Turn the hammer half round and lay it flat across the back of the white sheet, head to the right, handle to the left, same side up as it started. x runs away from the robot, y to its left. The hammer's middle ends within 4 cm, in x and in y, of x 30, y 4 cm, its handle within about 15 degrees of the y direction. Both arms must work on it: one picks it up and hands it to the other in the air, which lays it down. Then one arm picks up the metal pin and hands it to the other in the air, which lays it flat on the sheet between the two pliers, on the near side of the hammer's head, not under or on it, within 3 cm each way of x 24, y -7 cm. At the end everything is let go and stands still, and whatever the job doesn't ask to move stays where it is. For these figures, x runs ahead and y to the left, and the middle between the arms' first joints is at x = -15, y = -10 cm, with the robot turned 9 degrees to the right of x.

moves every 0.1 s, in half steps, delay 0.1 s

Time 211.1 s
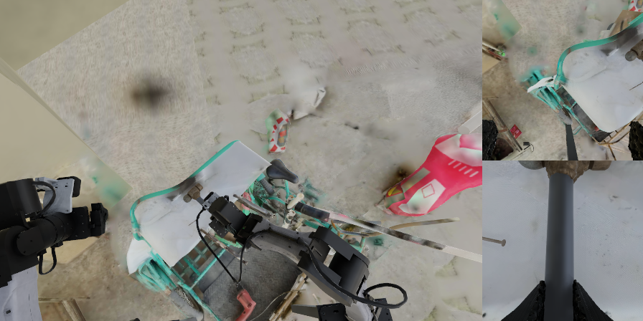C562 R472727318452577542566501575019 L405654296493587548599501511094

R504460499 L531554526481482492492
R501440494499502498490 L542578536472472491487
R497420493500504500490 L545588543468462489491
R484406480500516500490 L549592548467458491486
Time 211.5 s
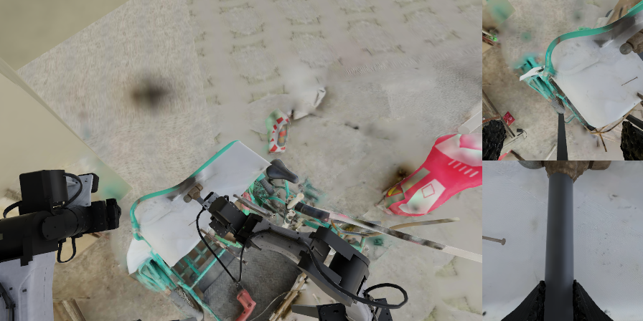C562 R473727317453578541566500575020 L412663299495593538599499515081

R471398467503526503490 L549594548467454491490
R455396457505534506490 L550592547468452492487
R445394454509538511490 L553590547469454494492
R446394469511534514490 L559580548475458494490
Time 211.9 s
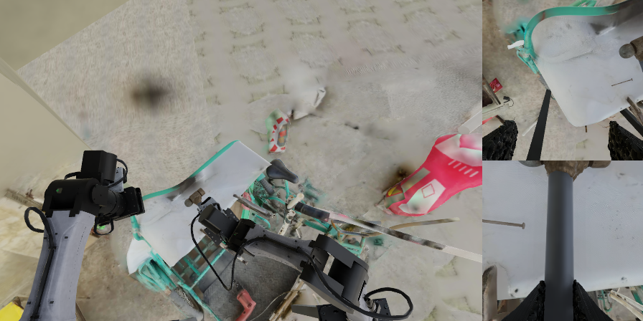C562 R472725310464583542574498567020 L421679306496598517595498532064

R450398492515532519490 L564566551481462495494
R452406513514524524490 L574548551489468496494
R448410521517516527490 L581540550492472496500
R446412525517510530490 L589538547495476497500
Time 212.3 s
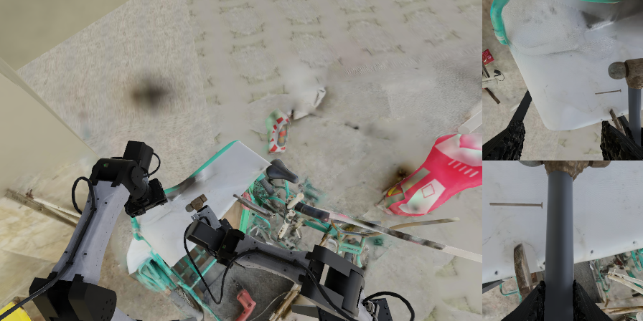C562 R472722303474585545581493559019 L432691314497600504589501546055

R443412525517506530490 L595538544495480497500
R440410528519506531490 L587534538495482497500
R440410528519504531490 L577528535495484497500
R443412528518504529490 L556520525495486497500
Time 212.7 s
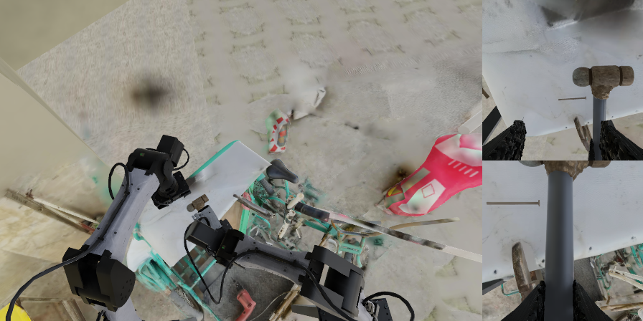C562 R472722303475585545582494557020 L446697321497600502586502551054

R453422528517504525490 L541516516495488497500
R469438528515504522490 L525510503495492497500
R482456522513504516490 L516504497496494498500
R491468515506502511490 L513502497496496498500
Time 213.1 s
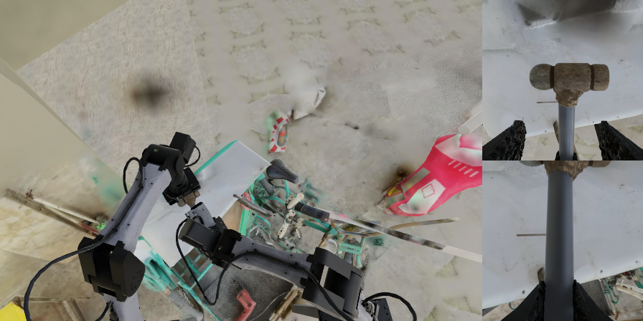C562 R466716305469581550583497556020 L451700324497600502584501555054

R498474510503502507490 L512502496496498498500
R497478505502500506490 L512502496
R497478503 L512502496
R496482501 L510502497
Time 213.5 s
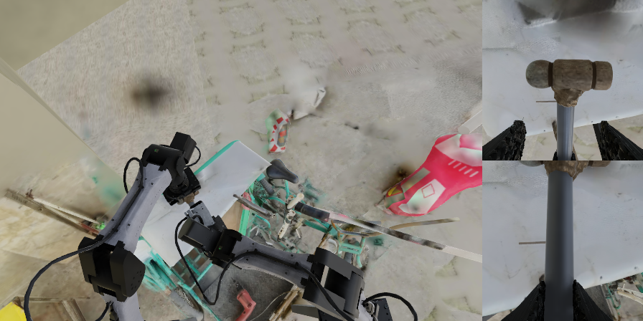C562 R465714306467579551583498556020 L451700324497600502583501555054

R498490501 L507504497
L501504494
R502506499 L498504491
R502506499 L497500493
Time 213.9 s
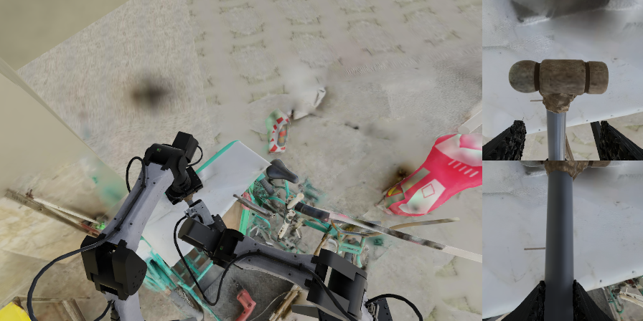C562 R465711306465578552583500556020 L453700325498600502583500556054

R502508499 L497500493
R502508499 L497500493
R502506499 L498500494
R502506499
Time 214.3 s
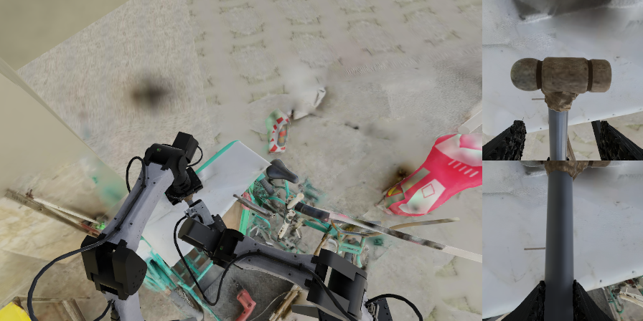C562 R465711306465578552583500556020 L453700324498600501583501556054

R502506499
R502506499
R502506499
R502506499 L503508495495500497500
R502506499 L507514487489500493500
R502506499 L512530480484500490500
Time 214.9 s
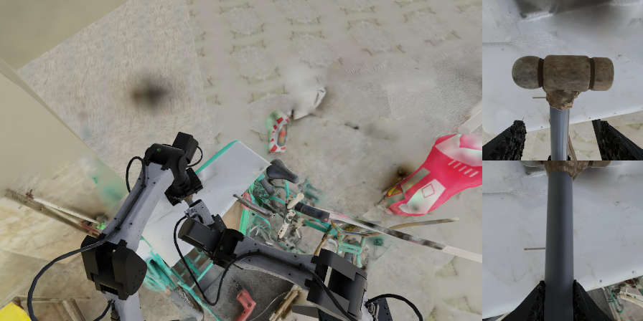C562 R465711306465578552583500556020 L453700323499600500583501556054

R502506499 L512540477481500489500
R502506499 L510542477482500491500
R502506499 L505544478485500494500
R502506499 L502542483490500498500
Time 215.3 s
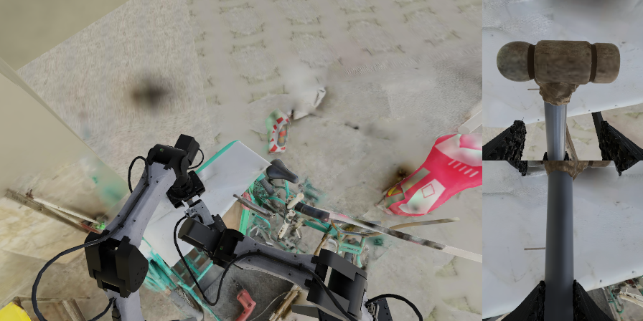C562 R465711306465578552583500556020 L455703322503600495583500556054

R502506499 L500540490
R502506499 L503536497
R502506499 L504532505
R502506499 L506528508
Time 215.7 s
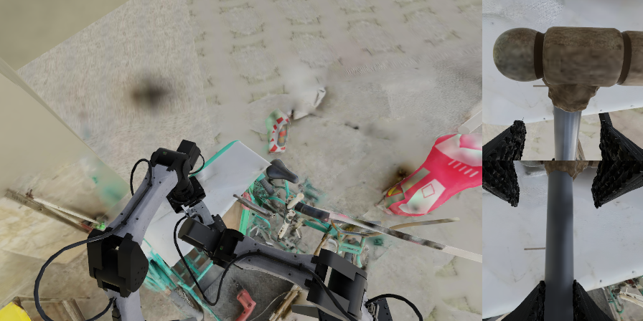C562 R465711306465578552583500556020 L455708318503599488583504556054

R502506499 L507528505505500496500
R502504499 L507526505
R502504499 L507520505
R502506499 L506512508505500496500
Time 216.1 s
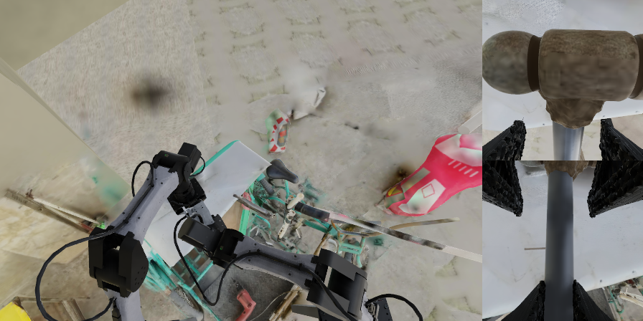C562 R465711306465578552583500556020 L455711317503599488583504555054

R502504499 L506508508505500496500
R502504499 L505508506
R502504499 L505508506
R502504499 L505508506
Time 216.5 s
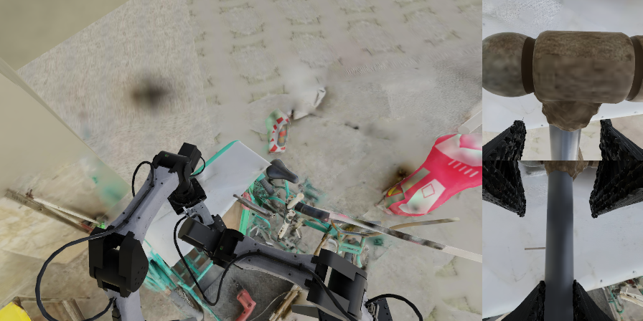C562 R465711306465578552583500556020 L455711318504599488583504556054

R502504499 L504506505
R502504499 L503504503
R502504499
R502504499
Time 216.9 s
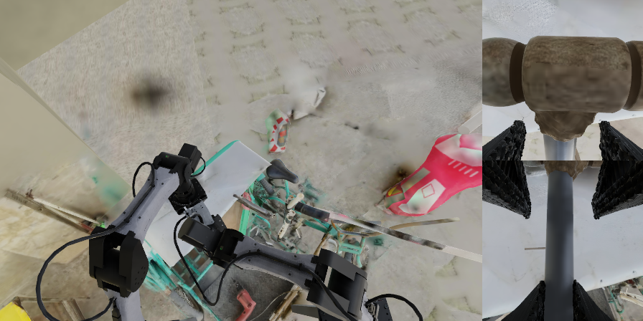C562 R465711306465578552583500556020 L456712318505599489583502556054

R502504499
R502504499
R502504499 L499496498
R502504499 L499496498
L499496498
R502504499
hold
L500496500500500500460
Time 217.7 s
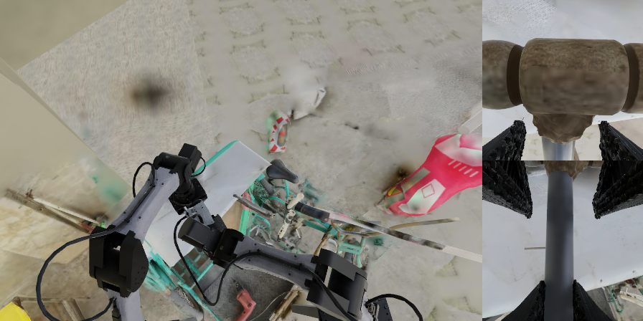C562 R465711306465578552583500556020 L456713319505599490583502556054

L500496500500500500460
L500496500500500500466
L500496500502500499481
L500496500502500499482
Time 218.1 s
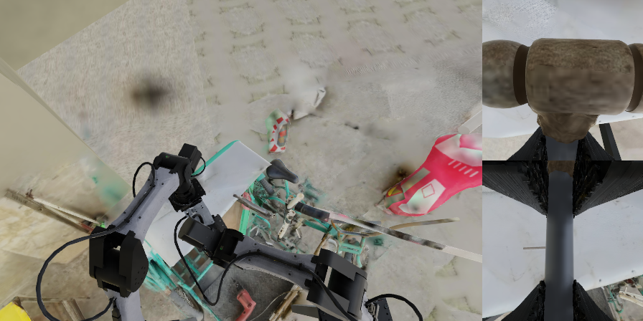C562 R465711306465578552583499556020 L456713318504599490583502556019

L500496500502500499482
hold
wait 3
L500496500
L501496502
